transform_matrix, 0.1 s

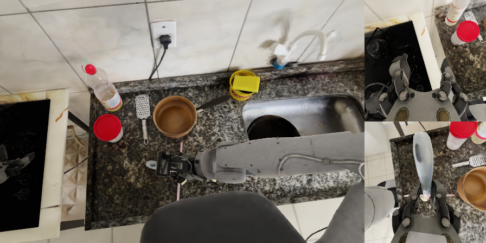R 313 59 161, 13 74 -66, 98 -19 -2, 24. L 409 524 211, 74 -19 -65, -25 -97 0, 78. Camera 185 21 908, 36 -4 -93, -12 -99 0
right matrix: 0.146 0.981 0.128 0.313 0.648 -0.193 0.737 0.059 0.748 -0.025 -0.664 0.161; gripper: 0.024
left matrix: 0.624 -0.254 0.739 0.409 -0.165 -0.967 -0.193 0.524 0.764 -0.002 -0.645 0.211; gripper: 0.078

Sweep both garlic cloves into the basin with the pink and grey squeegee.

right matrix: 0.076 0.996 0.051 0.317 0.692 -0.090 0.716 0.019 0.718 -0.019 -0.696 0.160; gripper: 0.000
left matrix: 0.624 -0.255 0.739 0.409 -0.166 -0.967 -0.194 0.524 0.764 -0.001 -0.646 0.211; gripper: 0.079
